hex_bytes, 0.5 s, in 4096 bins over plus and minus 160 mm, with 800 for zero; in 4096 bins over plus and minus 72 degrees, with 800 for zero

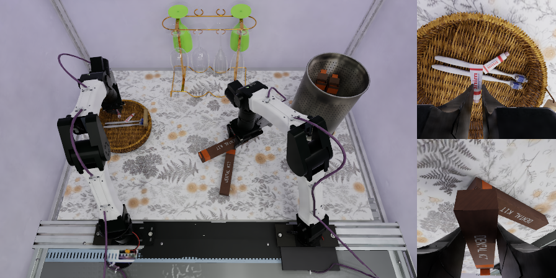R 94 857 487, 2 100 -4, 43 -4 -90, 35. L -366 854 630, -11 91 40, 95 -3 32, 10. Camera 943, 0 86 50, 100 1 0

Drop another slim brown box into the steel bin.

7E380A7FE8007FF7FABBE83D7D2A9E82B78D7DCEBC
